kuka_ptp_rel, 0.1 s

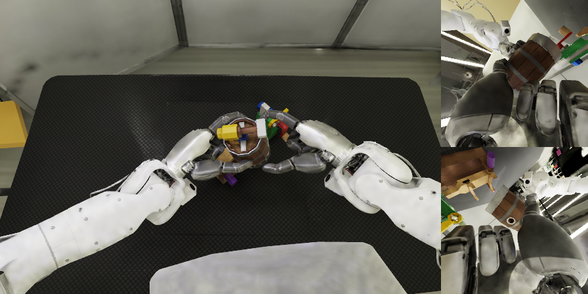R joints 70 -58 2 103 -71 -13 2, 457 -48 192, 3 85 -53, -99 -5 -13, 92, tips -56 -45 201, -53 -152 200, -18 -77 99, 1 -78 93, 19 -85 82. L joints 58 -48 4 96 -62 -29 17, 453 6 203, 7 -97 -21, 99 5 12, 79, tips -59 56 200, -61 149 199, -21 74 101, -1 77 95, 18 83 84. Camera 176 52 786, 42 0 -91, 1 -100 0

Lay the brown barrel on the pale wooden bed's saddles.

R: PTP_REL {A1 -0.18, A2 0.63, A3 -0.16, A4 -0.13, A5 -0.26, A6 -0.41, A7 -0.43}
R: GRIP(94.6)
L: GRIP(36.8)
